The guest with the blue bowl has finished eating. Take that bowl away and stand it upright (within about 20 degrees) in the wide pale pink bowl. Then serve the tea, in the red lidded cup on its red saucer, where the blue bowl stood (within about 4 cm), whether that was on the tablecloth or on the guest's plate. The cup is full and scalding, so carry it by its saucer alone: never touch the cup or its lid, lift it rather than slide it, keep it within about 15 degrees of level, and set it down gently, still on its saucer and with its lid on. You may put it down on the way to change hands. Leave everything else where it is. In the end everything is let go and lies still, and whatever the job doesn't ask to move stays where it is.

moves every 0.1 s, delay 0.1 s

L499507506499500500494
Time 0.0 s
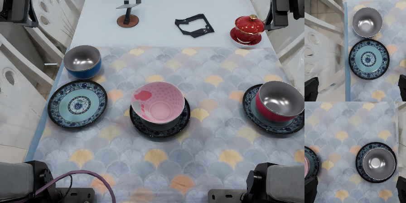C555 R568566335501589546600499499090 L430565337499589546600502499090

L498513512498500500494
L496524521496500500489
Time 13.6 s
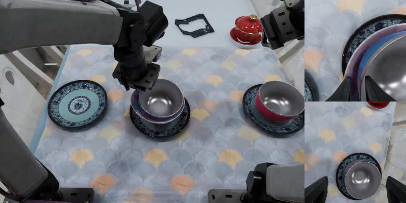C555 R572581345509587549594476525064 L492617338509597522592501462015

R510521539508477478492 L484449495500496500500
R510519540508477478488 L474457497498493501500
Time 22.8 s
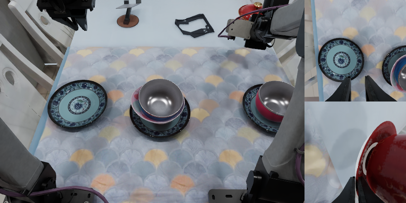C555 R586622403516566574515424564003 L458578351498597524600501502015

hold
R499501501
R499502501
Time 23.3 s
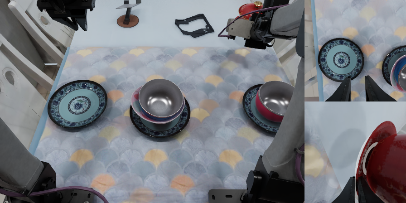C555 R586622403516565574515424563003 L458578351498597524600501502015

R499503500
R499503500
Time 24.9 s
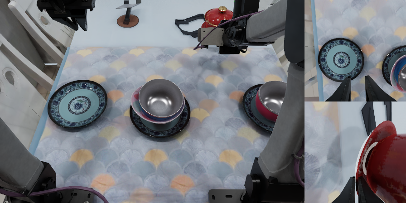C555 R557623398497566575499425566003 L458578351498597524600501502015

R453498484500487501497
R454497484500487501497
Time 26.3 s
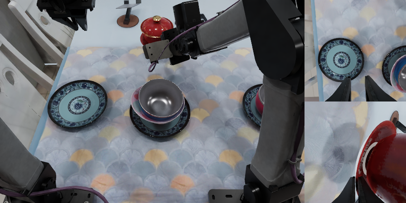C555 R507623387465565568472424558003 L458578351498597524600501502015

R454507486497487500498
R456513484495488499498
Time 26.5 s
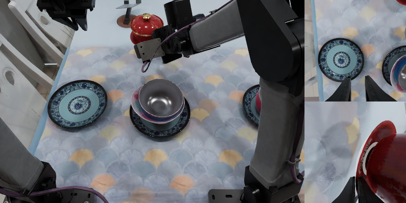C555 R500619386459562567469422554003 L458578351498597524600501502015

R456520481493488498498
R457521480493487497498
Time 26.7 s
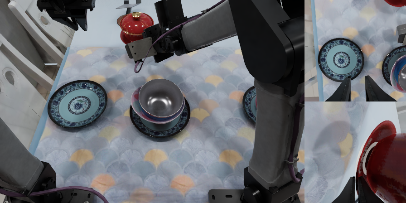C555 R492619385455561565466421551003 L458578351498597524600501502015

R457520480493487497498
R457519481494487497498
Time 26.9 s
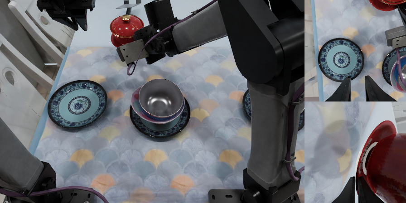C555 R485619383451562562463421549003 L458578351498597524600501502015

R457518481494487498497
R457519480494487497498
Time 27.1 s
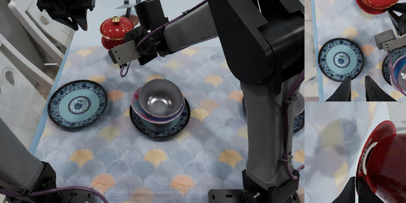C555 R478619382448562559460421547003 L458578351498597524600501502015

R458520479493487497498
R458520479493487497498
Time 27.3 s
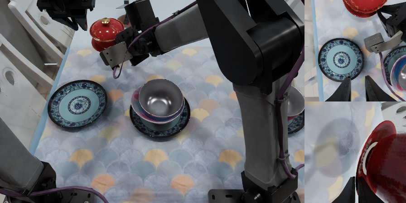C555 R470619380444562555457421544003 L458578351498597524600501502015

R459522480493488497498
R463525480493488496498
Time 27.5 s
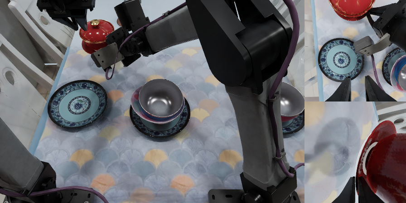C555 R463619379440562552454421541003 L458578351498597524600501502015

R475525483493491496497
R484532484493493496498
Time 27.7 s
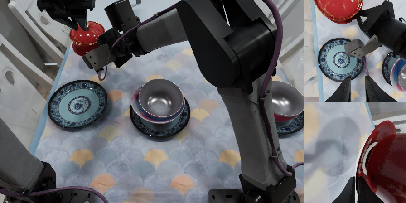C555 R457620378438561548452421539003 L458578351498597524600501502015

R490535486494495496498
R492536488494496496498
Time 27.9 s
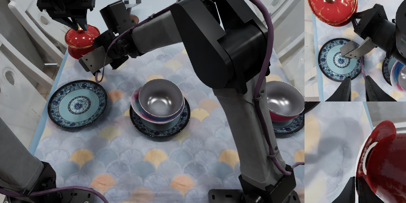C555 R454623376437563546450422539003 L458578351498597524600501502015

R493534489495496497498
R494527491497497498498
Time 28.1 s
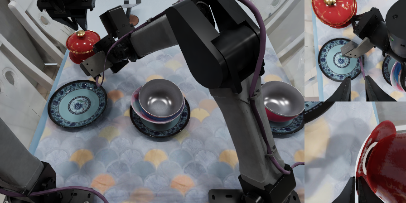C555 R454627376438565544449424540003 L458578351498597524600501502015

R495521494498497500498
R495519494
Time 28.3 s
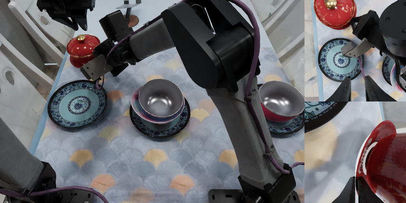C555 R454629375438565543448424540003 L458578351498597524600501502015

R496521493497498500498
R498525492496498499498
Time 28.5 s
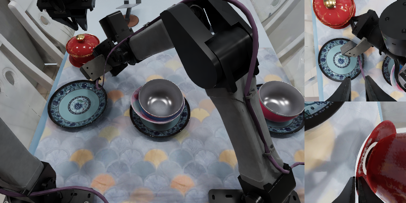C555 R453629376437564544449423539003 L458578351498597524600501502015

R499527491496498498498
R499525491496498498498
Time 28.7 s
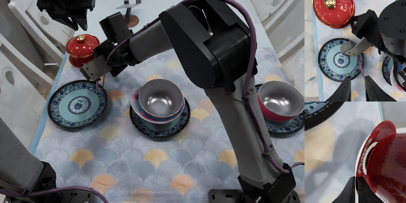C555 R453630376437564544449423539003 L458578351498597524600501502015

R499522490496498498498
R499520490496498498498
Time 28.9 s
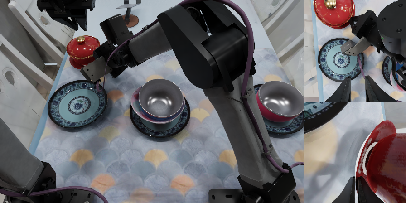C555 R453631376437564544449423539003 L458578351498597524600501502015

R500519490496498498498
R500519490496498498498
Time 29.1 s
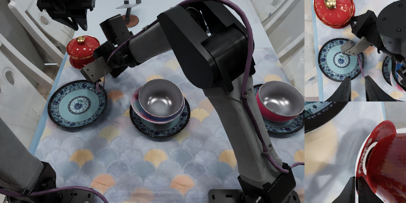C555 R453631376437564544449423539003 L458578351498597524600501502015

R500519490496498498498
R500518490496498498498
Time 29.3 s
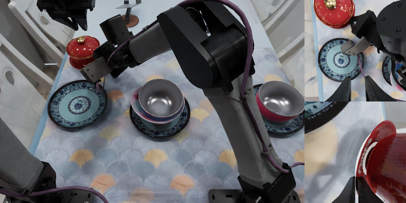C555 R453632376437564544449423539003 L458578351498597524600501502015

R501514491497498498498
R501509494
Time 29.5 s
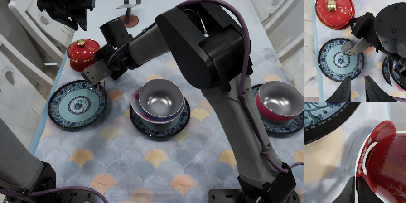C555 R452634375437565542448424539003 L458578351498597524600501502015

R502505496
R502505497
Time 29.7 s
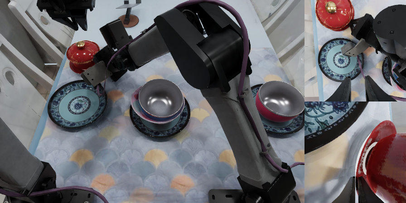C555 R452635374436565542448424539003 L458578351498597524600501502015

R502505498
R502505498
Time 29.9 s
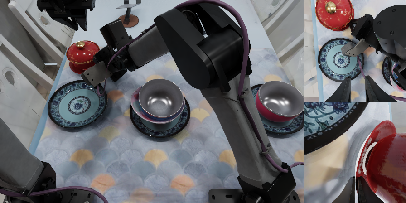C555 R452635374436565542448424539003 L458578351498597524600501502015

R502505498
R502505498
R502504498
R502504498
R502504498
R502504498
R502504498
R502504498
R501502499
R501500501
R501500501498501499514
R500500501498501499507
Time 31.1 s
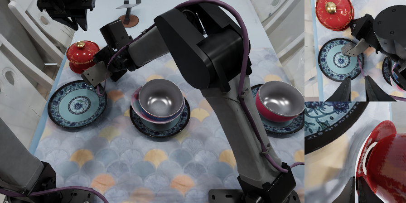C555 R452635374436565542448424539004 L458578351498597524600501502015

hold
R499498502
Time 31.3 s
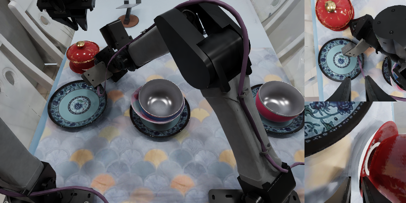C555 R452635374437566541447425540011 L458578351498597524600501502015

R500499502
R500499502
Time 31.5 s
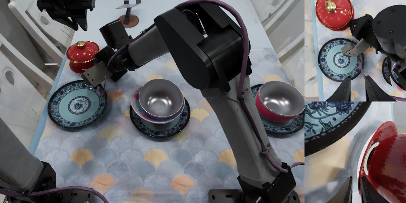C555 R452635374437566541447425540010 L458578351498597524600501502015

R500499502
R498482504503500502500
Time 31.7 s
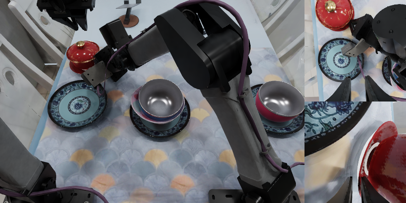C555 R452635374437566541447425540010 L458578351498597524600501502015

R496466506505500504500
R500462503505500504500
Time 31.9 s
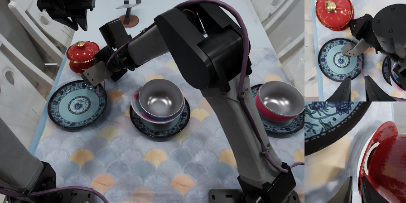C555 R452635374437566540447425540010 L458578351498597524600501502015

R505459501505500504500
R512452496506500505500
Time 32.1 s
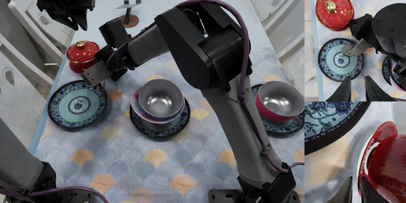C555 R452634374437567540447425540010 L458578351498597524600501502015

R520451491505500504500
R524452488505500504500
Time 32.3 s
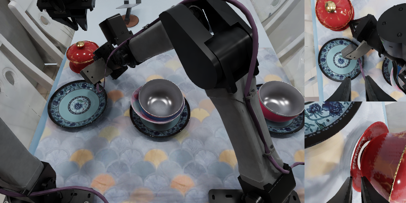C555 R454630372437566541447425540010 L458578351498597524600501502015

R525453488505500503500
R528457490504501503530
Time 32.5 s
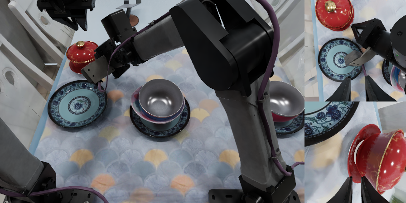C555 R456624369436565541448424539010 L458578351498597524600501502015

R529460491503501502530
R521470494503501502517
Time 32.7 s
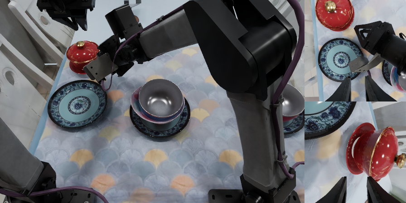C555 R460619367435564541448423538030 L458578351498597524600501502015

R514478497503500502500
R508486500503500502500
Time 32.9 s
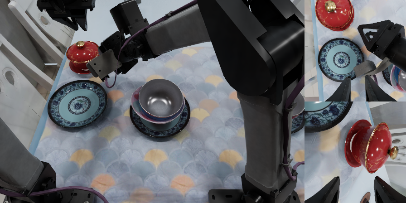C555 R462616366435564542449423538039 L458578351498597524600501502015

R507489500
R507487501
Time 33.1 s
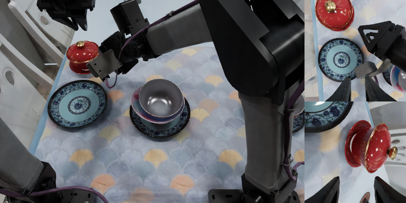C555 R462616366435564542449423538039 L458578351498597524600501502015

R507487502503501502500
R505486503503500502500
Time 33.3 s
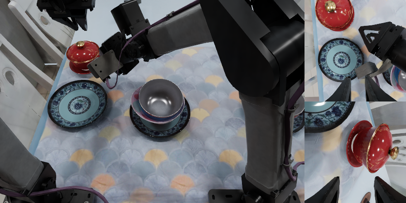C555 R463616365435564541449423538039 L458578351498597524600501502015

R502487503503500502500
R500491502
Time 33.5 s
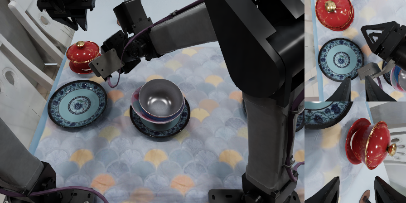C555 R464614366435563542449422538039 L458578351498597524600501502015

R499496501
hold
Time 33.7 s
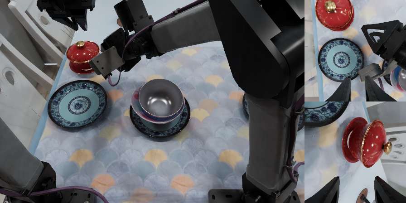C555 R464613366435562543450422537039 L458578351498597524600501502015

hold
hold
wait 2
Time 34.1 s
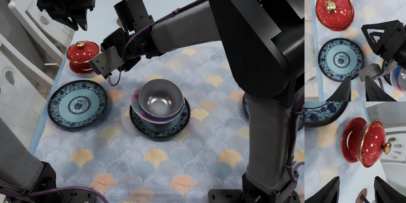C555 R464613366434562543450422537039 L458578351498597524600501502015

hold
hold
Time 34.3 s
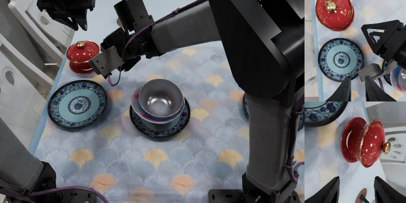C555 R464613366434562543450421536039 L458578351498597524600501502015

hold
hold
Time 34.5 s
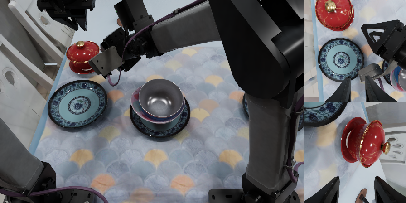C555 R464612366434562543450421536039 L458578351498597524600501502015

hold
hold
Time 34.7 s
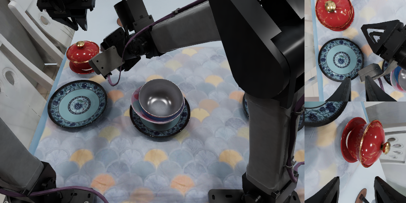C555 R464612366434562543450421536039 L458578351498597524600501502015

hold
hold
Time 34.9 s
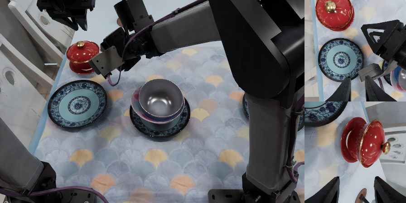C555 R464612366434562543450421536039 L458578351498597524600501502015

done
